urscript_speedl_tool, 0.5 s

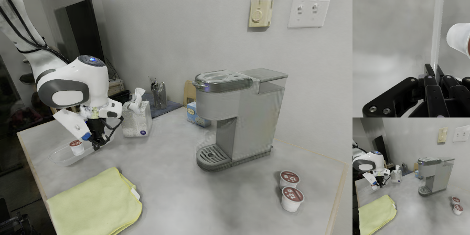R -335 402 569, -29 95 15, -77 -32 55, 7. Camera 446, -3 46 89, 100 6 0

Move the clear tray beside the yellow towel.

speedl(in_tool([0.007, -0.027, 0.019, 0.00, 0.00, 0.00]), a=5)
rq_move(255)
